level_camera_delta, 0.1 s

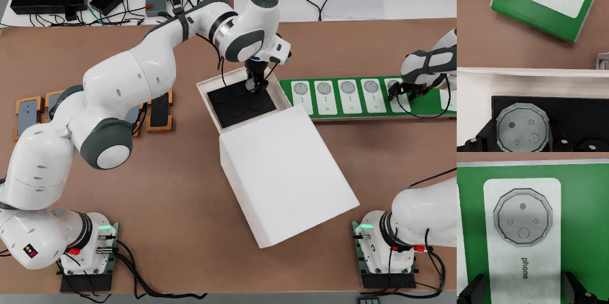R 691 992 600, 0 100 0, 100 0 2, 83. L 76 817 560, 1 100 1, 39 0 -92, 55. Camera 1047, -2 94 35, 100 2 0

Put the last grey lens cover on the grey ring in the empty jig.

R500498500500500500502 L499502498499500500489
